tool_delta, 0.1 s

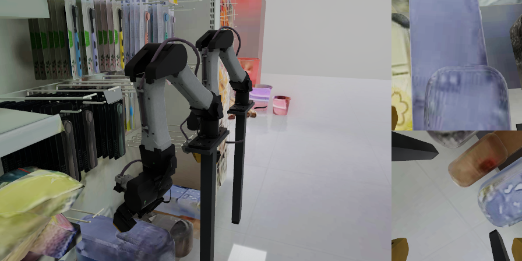R 35 517 1094, -8 98 -19, -51 12 85, 78. L -187 516 733, -54 78 31, 46 -3 89, 93. Camera 848, 0 33 94, 100 0 0

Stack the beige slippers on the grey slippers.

R497505534497500511499 L500500500500500500501
